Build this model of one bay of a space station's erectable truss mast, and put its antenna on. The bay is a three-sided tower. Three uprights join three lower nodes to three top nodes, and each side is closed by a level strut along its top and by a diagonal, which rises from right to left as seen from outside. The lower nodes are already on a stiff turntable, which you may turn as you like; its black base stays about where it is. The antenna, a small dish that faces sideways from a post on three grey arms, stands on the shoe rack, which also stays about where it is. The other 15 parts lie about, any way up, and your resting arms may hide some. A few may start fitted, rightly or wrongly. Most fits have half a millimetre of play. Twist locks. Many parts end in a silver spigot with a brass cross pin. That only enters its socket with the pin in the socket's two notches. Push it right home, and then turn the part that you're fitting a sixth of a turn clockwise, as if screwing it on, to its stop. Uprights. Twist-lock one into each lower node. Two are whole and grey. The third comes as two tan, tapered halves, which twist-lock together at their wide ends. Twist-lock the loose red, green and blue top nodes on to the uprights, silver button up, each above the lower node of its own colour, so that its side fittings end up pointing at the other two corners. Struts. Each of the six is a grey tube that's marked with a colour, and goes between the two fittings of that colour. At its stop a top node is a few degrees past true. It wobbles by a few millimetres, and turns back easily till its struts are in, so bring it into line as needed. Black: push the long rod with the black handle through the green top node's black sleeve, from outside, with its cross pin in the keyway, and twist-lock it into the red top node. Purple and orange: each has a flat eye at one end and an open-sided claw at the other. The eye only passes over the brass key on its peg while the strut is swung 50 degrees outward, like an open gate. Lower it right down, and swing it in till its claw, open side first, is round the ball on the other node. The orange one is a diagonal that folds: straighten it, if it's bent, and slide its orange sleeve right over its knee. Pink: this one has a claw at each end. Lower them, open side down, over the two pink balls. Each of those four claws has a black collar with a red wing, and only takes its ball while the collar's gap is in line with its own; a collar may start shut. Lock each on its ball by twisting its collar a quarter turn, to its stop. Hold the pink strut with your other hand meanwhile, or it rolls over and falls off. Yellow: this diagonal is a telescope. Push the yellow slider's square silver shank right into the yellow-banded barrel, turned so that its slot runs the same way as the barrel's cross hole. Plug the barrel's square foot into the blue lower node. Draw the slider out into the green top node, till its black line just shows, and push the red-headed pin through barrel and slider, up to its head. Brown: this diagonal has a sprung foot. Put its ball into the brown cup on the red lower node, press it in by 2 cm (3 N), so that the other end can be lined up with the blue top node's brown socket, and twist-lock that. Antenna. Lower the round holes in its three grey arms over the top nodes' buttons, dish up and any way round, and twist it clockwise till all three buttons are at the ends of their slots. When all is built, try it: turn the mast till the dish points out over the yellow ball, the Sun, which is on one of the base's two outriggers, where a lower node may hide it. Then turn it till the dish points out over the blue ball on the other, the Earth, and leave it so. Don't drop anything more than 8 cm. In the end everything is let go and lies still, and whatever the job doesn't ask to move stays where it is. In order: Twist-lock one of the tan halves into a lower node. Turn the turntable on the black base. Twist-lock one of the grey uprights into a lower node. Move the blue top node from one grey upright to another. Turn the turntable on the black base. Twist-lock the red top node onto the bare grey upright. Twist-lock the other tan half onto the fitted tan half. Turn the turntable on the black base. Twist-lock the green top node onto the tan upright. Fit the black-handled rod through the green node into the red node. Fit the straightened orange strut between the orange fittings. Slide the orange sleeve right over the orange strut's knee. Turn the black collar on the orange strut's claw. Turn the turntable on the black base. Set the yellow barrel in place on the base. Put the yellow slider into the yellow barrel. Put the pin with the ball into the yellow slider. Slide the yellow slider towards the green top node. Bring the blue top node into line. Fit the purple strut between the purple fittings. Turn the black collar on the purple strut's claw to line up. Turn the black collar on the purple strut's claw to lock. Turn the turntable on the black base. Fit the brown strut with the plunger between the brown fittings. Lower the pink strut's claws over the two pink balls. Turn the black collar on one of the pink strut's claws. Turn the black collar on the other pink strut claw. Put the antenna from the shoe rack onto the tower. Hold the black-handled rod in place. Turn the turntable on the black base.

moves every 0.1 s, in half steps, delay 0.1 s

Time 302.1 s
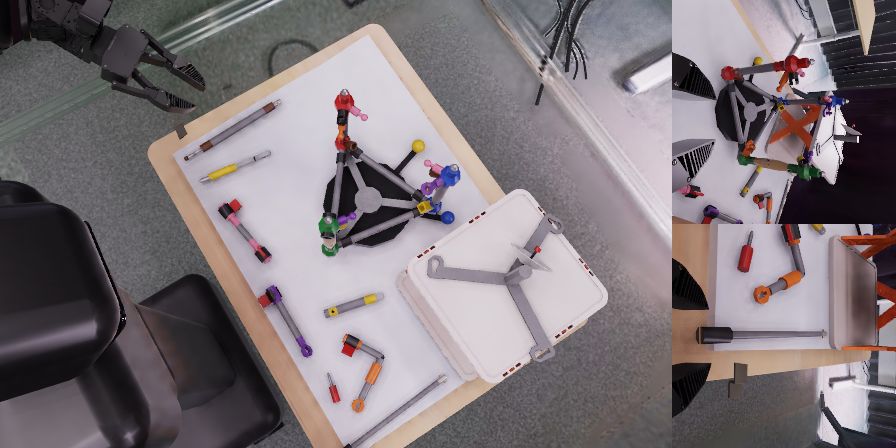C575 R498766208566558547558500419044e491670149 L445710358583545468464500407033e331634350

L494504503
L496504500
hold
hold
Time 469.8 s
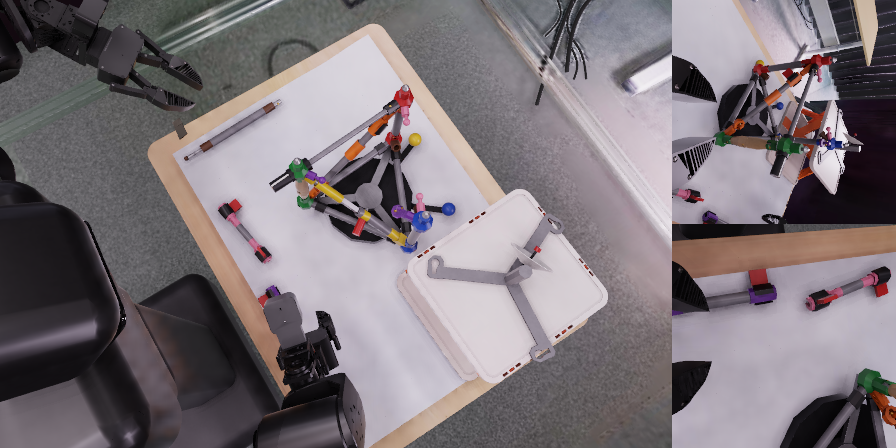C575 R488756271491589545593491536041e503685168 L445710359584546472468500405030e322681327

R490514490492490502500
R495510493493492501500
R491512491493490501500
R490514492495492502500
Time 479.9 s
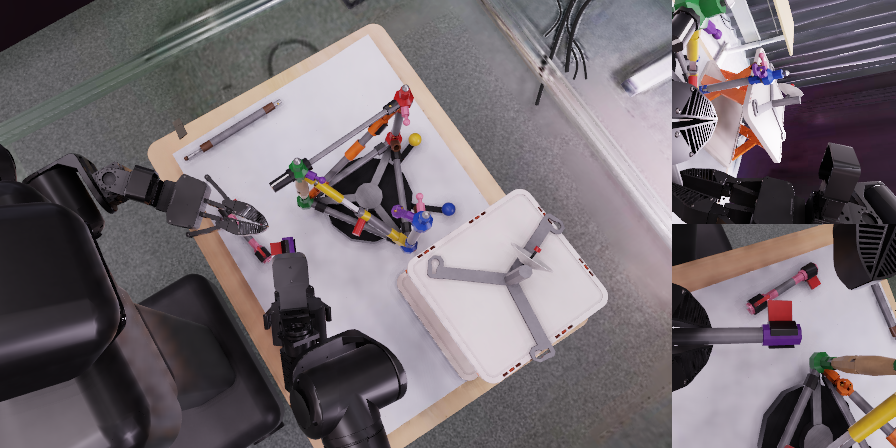C575 R483742285487586550599507514014e514678182 L474717305596513473472516405000e342704277

hold
L496504503499498502500e497496498
L487516507502498505500e485490506
L473536512506496510500e468480521
L456552521508496514500e451468535
L441568524510496519500e440456547
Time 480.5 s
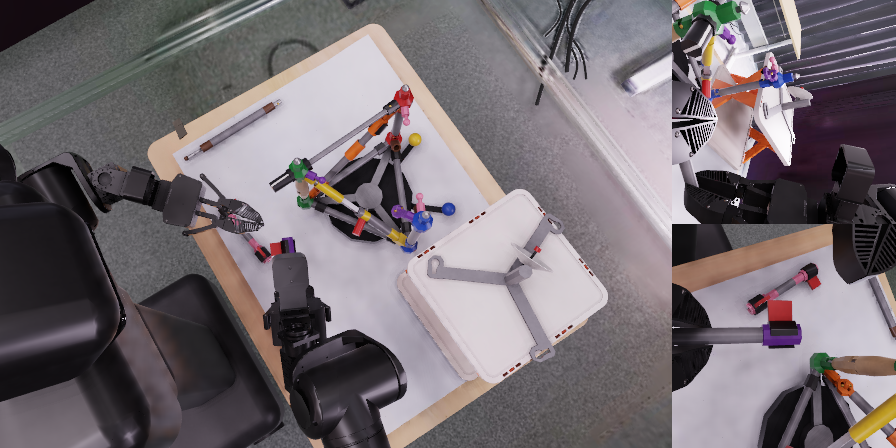C575 R482742285487586550599507514014e514678182 L471721308595517476473517405000e337702281

L430574532512494523500e433444559
L421574536514496524500e431432574
L415568542517498523500e435422588
L413562545520500522500e443412599
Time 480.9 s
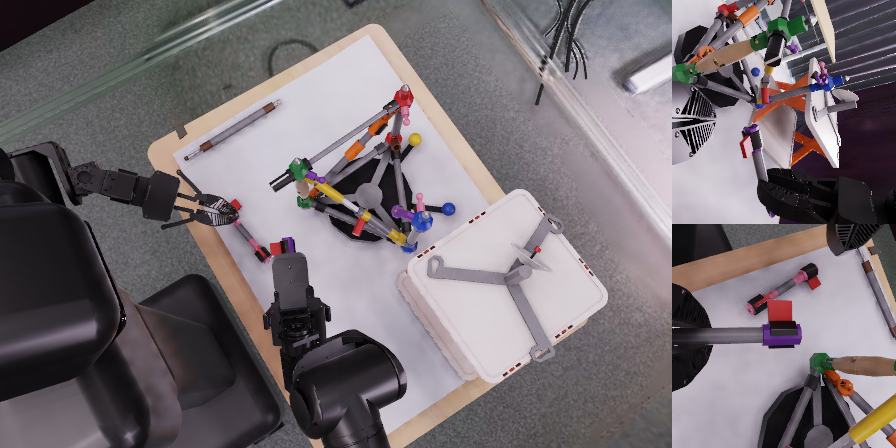C575 R482742285487586550599507514014e514678182 L457735315593533482474523406000e325690294

L418552544519502520500e455406610
L427540541518504517500e471404621
L440528538517508514500e491406630
L458516529516512509500e514412636
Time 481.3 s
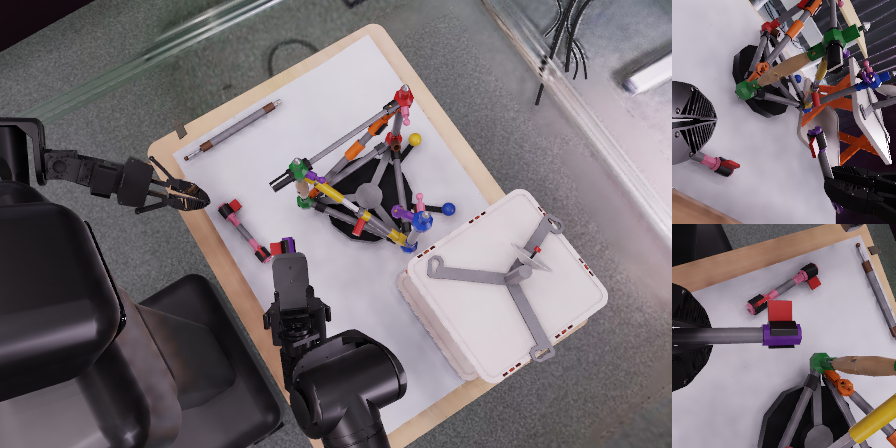C575 R482742285487586550599507514014e514678182 L442743325588545487470532410000e317672318

L478508520512512502500e534426636
L496502507507512499500e554440633
L514498492501512494500e570460628
L530494475497512489500e585482618
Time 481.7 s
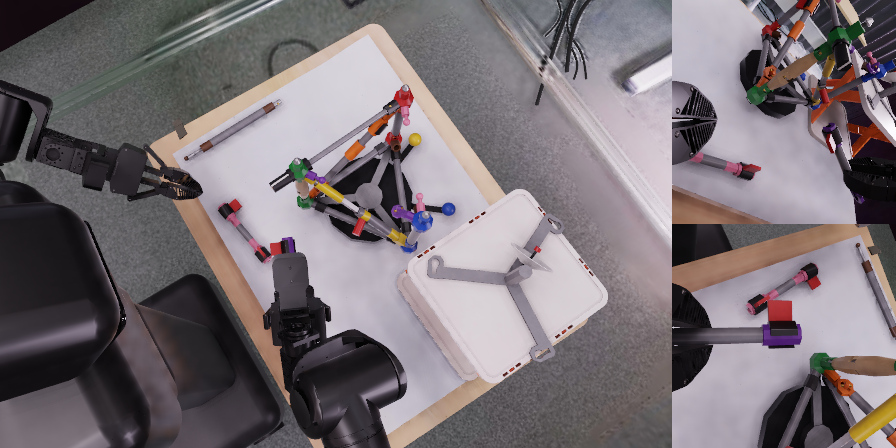C575 R482742285487586550599507514014e514678182 L441743329588546484465539415000e325659345

L538494461491510488500e593500604
L545490447484508487500e597518588
L547490439483504486500e595534571
L548488435478502486500e592548553
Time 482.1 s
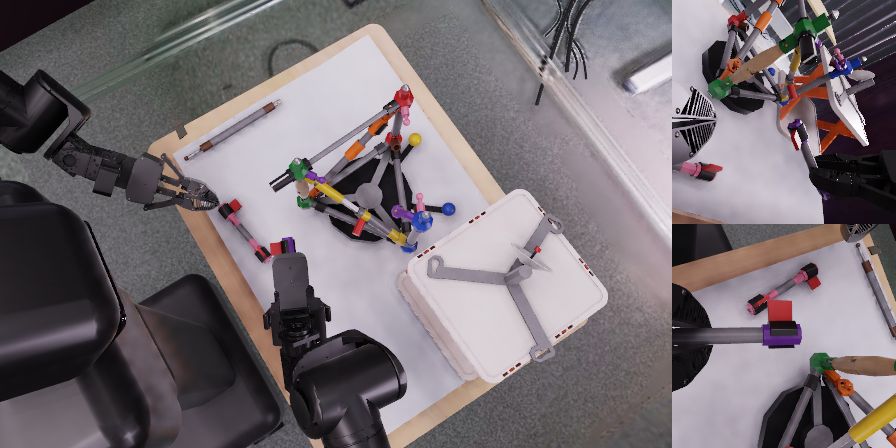C575 R482742285487586550599507514014e514678182 L450740321591534477464537414000e344659365

L544488433476500486500e584554538
L540488440475496488500e576558524
L536488444475494491500e564556513
L529490452479494493500e553550504
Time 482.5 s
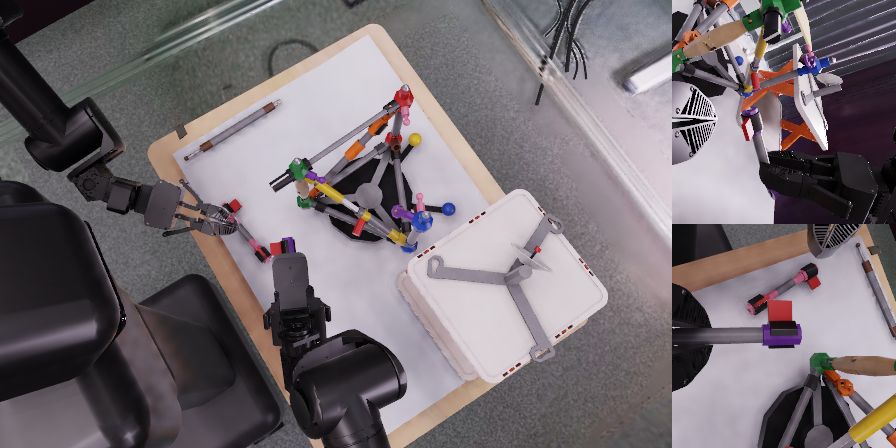C575 R482742285487586550599507514014e514678182 L460736309594520474470525408000e361670373

L522490460482494495500e541542500
L516494472486494497500e527532497
L507498483492498498500e515518497
L500502496e504506500
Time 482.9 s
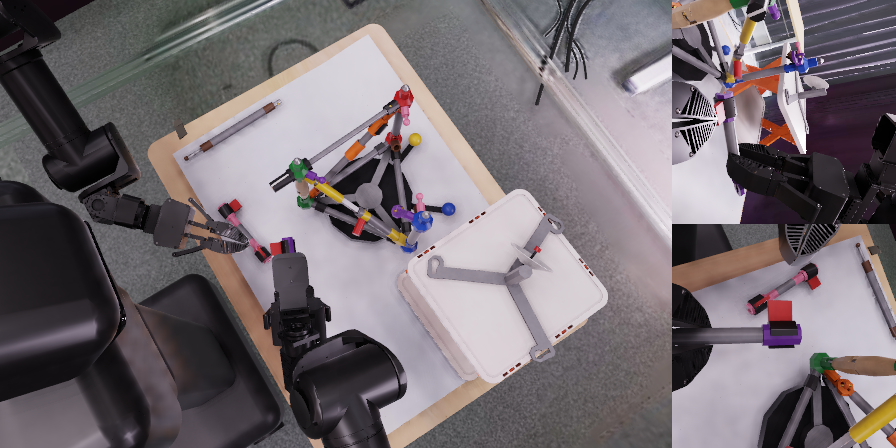C575 R482742285487586550599507514014e514678182 L464734301596514476474516405000e369678373

hold
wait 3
L521512500
L539520499
L543514497502498501500
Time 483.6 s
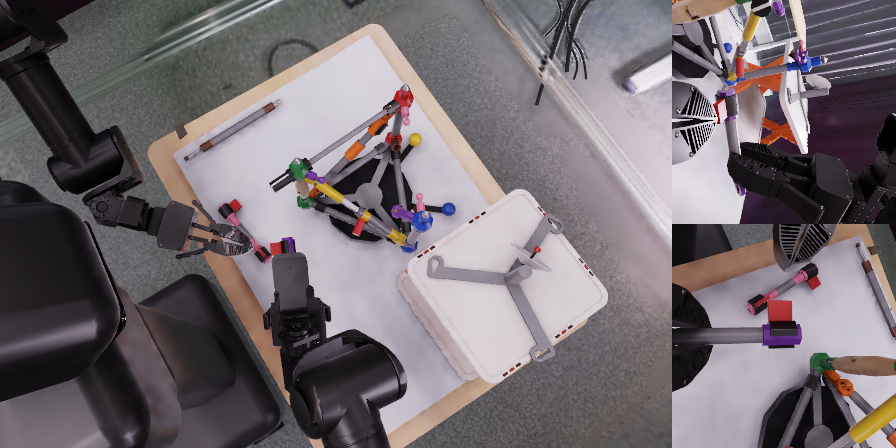C575 R482742285487586550599507514014e514678182 L467736301596514476474515405000e371680373

L537508500
L524492498
L517482498
L514478496
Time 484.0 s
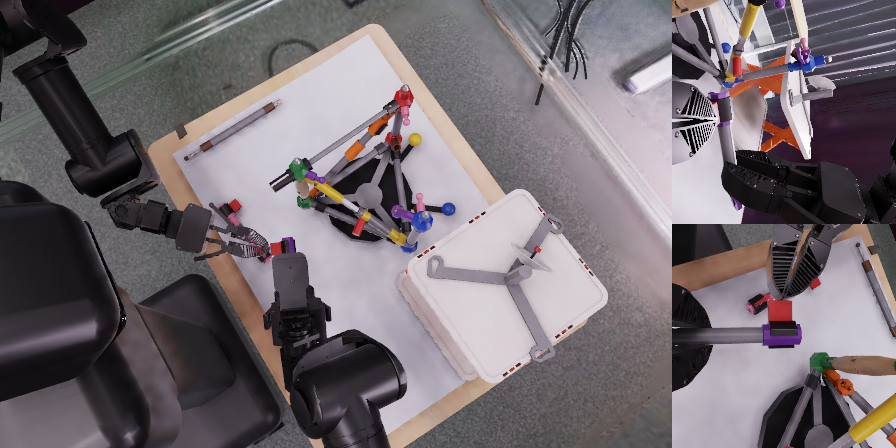C575 R483742285487586550599507514014e514678182 L473737300596515477475515404000e376682373

L517478498
R497500498 L521480500
R494500499 L521482503
R491498500 L521482503
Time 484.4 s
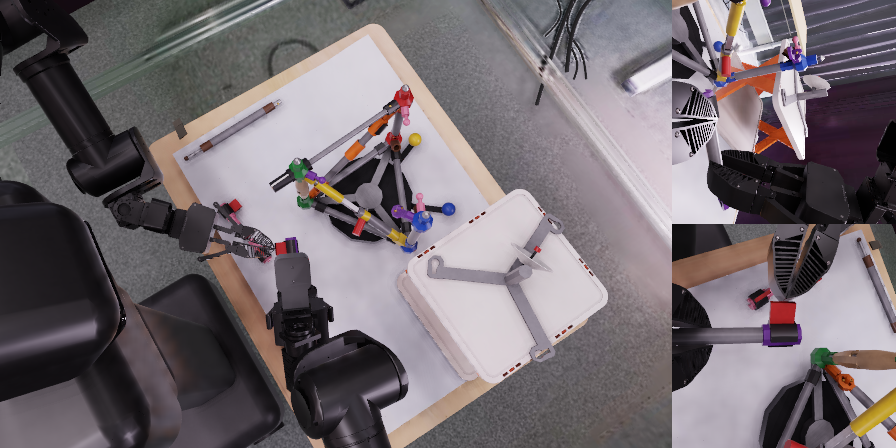C575 R484742285488586550599506514014e514678182 L476734300596515477475515404000e377681374

R491498500 L522484501
L520484497
L520484497
L517488498
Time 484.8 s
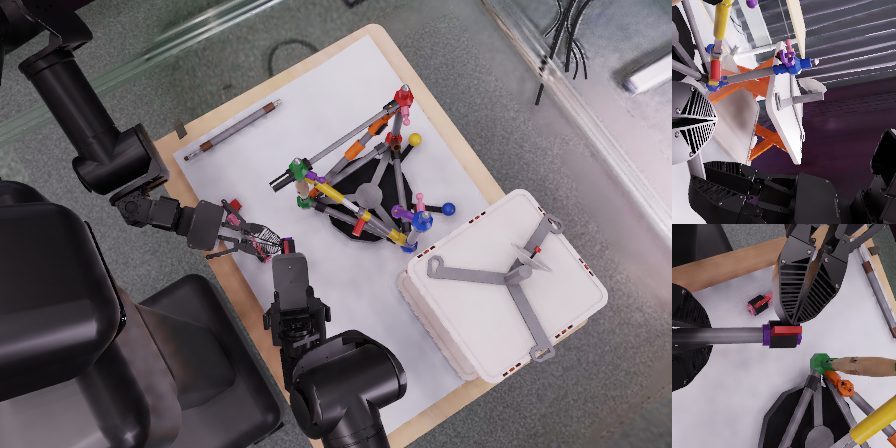C575 R482742285486586550599507514014e514678182 L479731300596515477475515404000e378681374

L514492499
L510492499
L507494499
R496500500 L506494501
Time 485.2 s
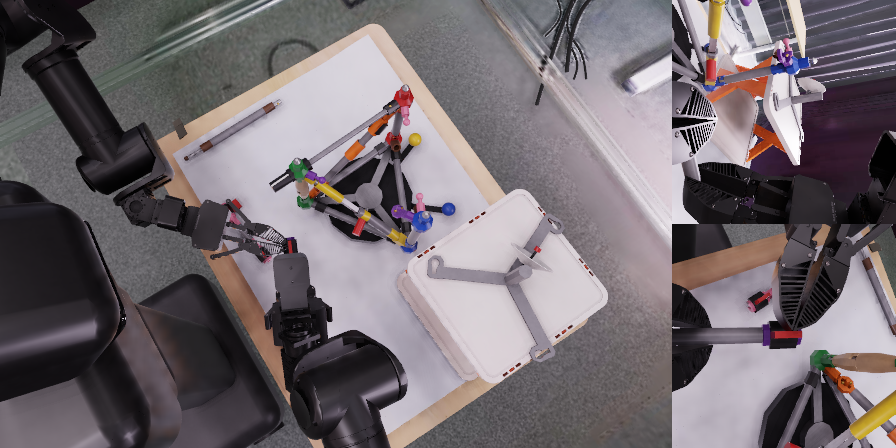C575 R483742285488586550599506514014e514678182 L481731300596516477475515404000e379681375

R496500500 L506494501
R496500500 L504494500
R496500500 L504494500
R496500500 L504494500
R496500500 L504494500
R494500499 L504494500
R494500499 L504494500
R494500499 L490494501
R494500499 L477496501
R496500500 L469498503
L469500503
R504500500 L473500503
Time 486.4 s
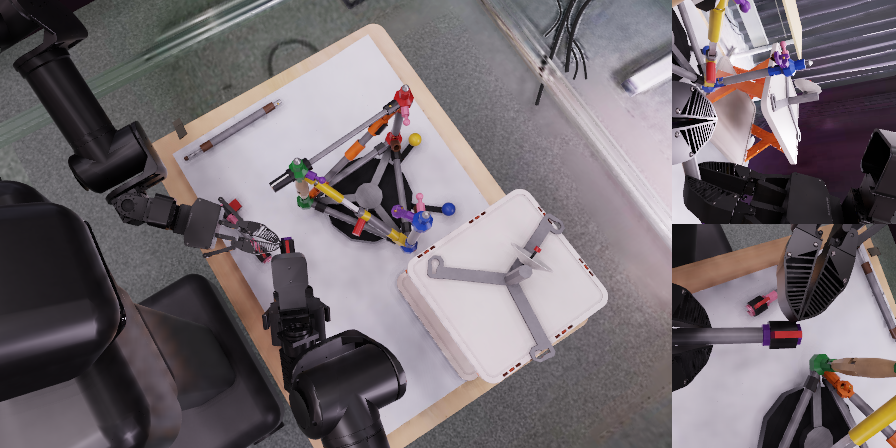C575 R482742285486586550599507515014e514678182 L478729301596514477475516404000e376679375

R504500500 L478500502
L481502501
L484500500
L484502500
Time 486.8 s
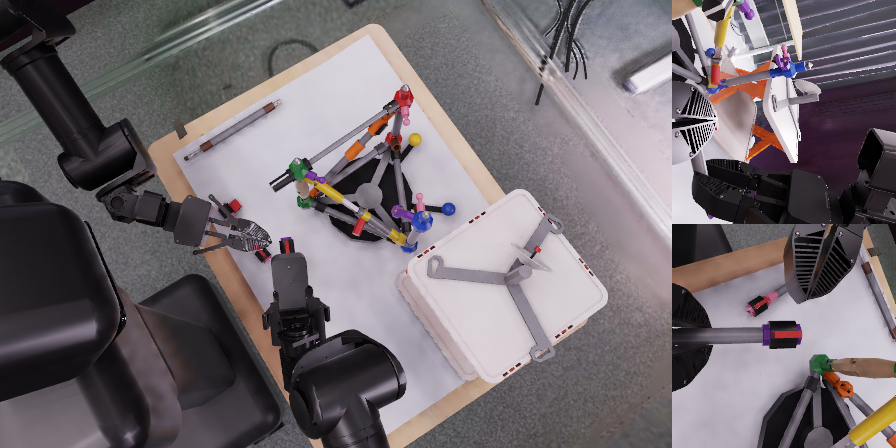C575 R482742285486586550599507515014e514678182 L474729302596514477475516404000e373678375

L484500500
L484502500
L489502499
L494502499
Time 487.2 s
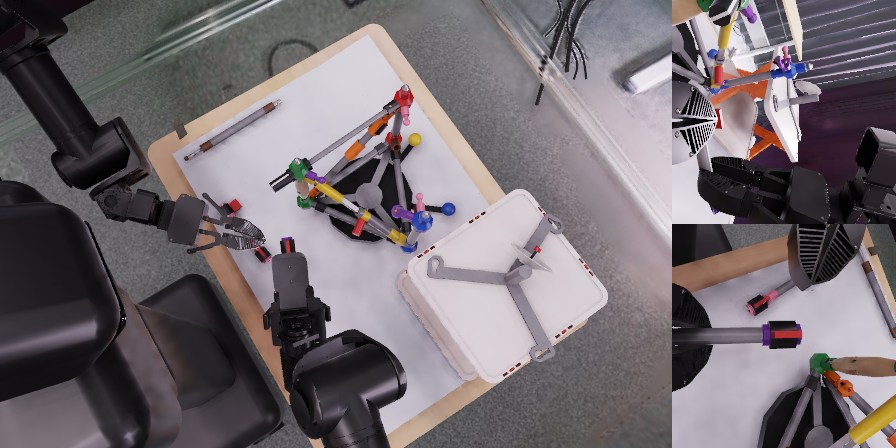C575 R482742285486586550599507514014e514678182 L472728302596514477475516404000e370677374

L497500498
L497502498
L497502498
L497502498
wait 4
R508464507506486494490
R515426511511474488490
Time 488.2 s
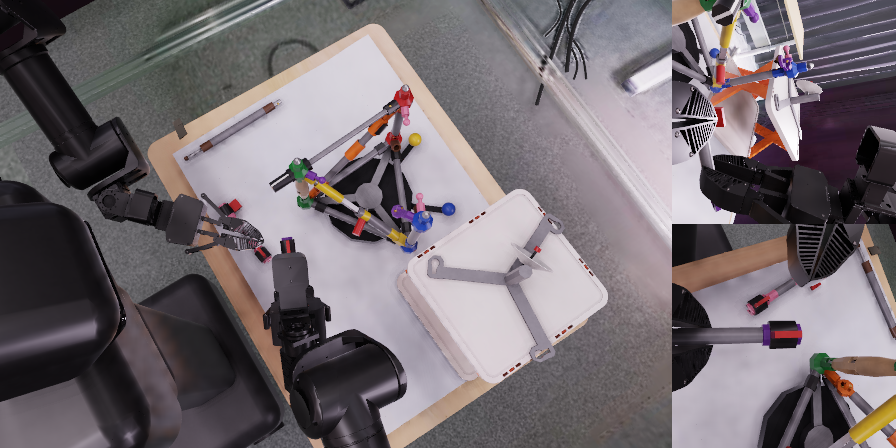C575 R482741285486586550598507516014e514677182 L471729302596515477475515404000e370676374

R523408520518470485490
R523414520517468486490
R523422517515468485490
R522428519515468485490
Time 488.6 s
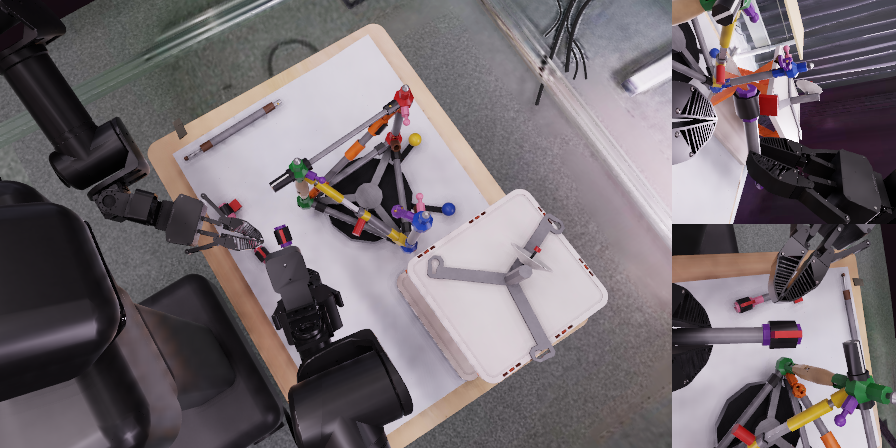C575 R487725288481582554593496538014e516669180 L471729302596515477475515404000e370676374

R519436520515468485490
R520444518515468485490
R519454515514468487490
R522460514513470489490
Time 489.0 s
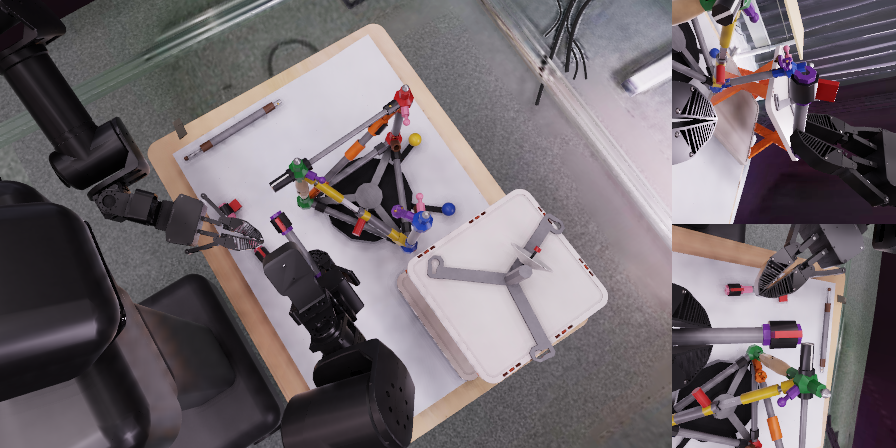C575 R491712292476578558580481557014e516663176 L471729302596515477475515404000e370676374

R523468515513470489490
R525472516514470487490
R525478516511470488490
R525482516511470488490e501516507
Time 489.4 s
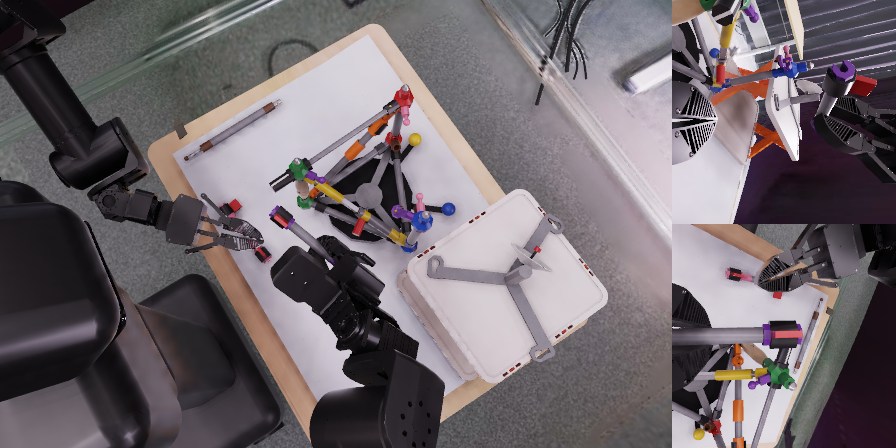C575 R496705296470574560563468571014e515661174 L471729302596515477475515404000e370676374

R524488518514468487490e502522513
R524492518515468490490
R527498517513470489490
R529502518513470489490
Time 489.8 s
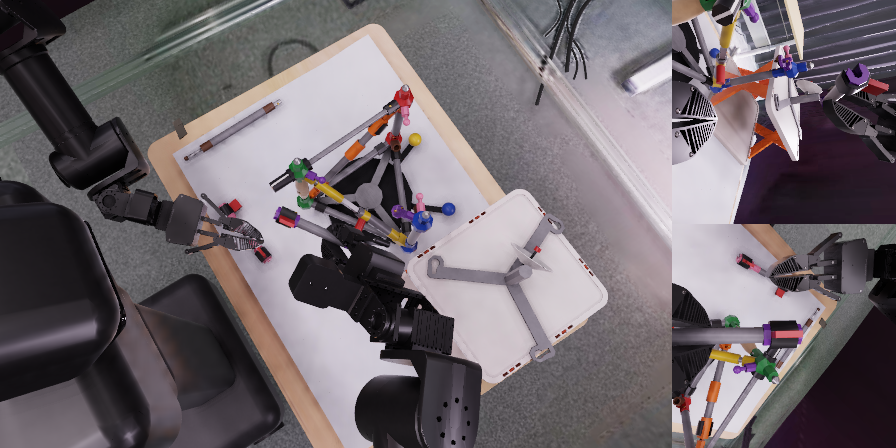C575 R500701299462571559541455580014e516664177 L471729302596515477475515404000e370676374

R525508516513470489490
R527514517511470488490
R525520516511470488490
R525520516513470489490
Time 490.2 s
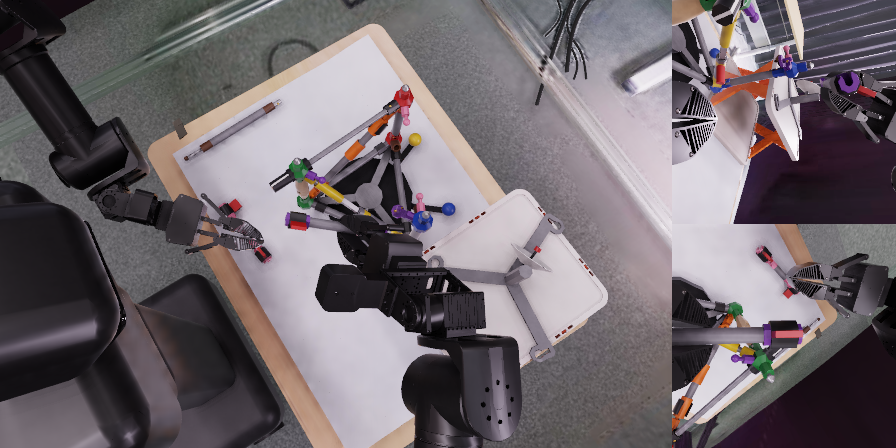C575 R505702303455569557517444581014e518668185 L471729302596515477475515404000e370676374

R525526516513470489490
R525530516512470486490
R524532514511472488490
R521528512509476491490
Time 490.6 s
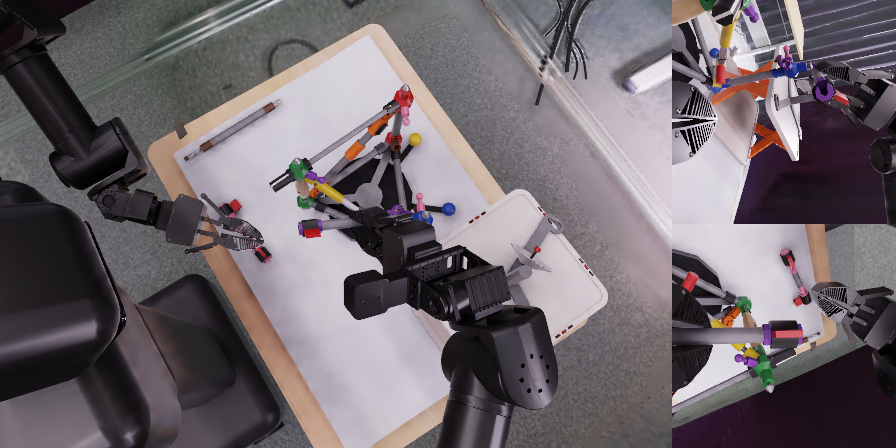C575 R509707307449568553493435576014e520672196 L471729302596515477475515404000e370676374

R517524510507482492490
R512520507506486494490e497518542
R509518505503488495490e497516535
R509514505504492497490
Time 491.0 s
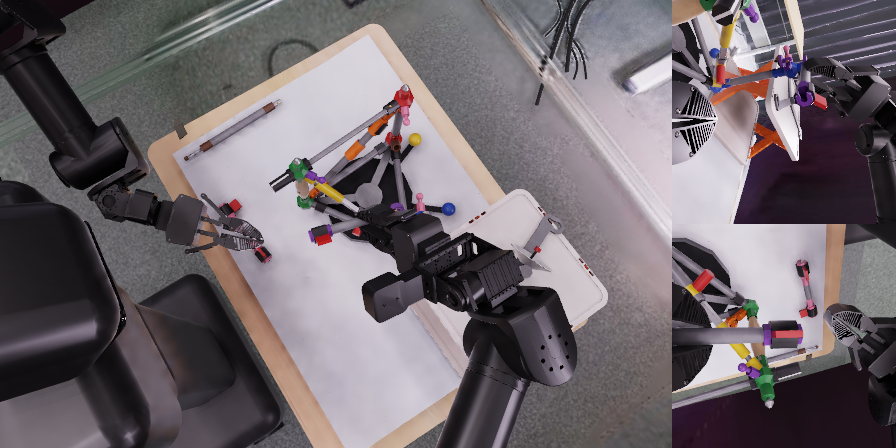C575 R512711308445568549480432571014e521675206 L471729302596515477475515404000e370676374

R507512504505492496490
R507510504505492496490
R506508506504492497490
R507508504502492497490
